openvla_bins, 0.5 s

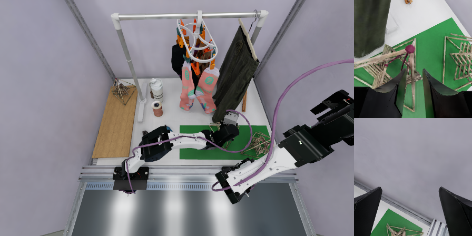R 535 -7 447, 88 -39 26, 47 76 -45, 86. L 310 65 799, 64 -40 66, 77 33 -54, 25. Camera 865, -3 -49 -87

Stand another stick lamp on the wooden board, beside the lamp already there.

128 128 128 128 128 128 255 128 126 125 128 128 128 0
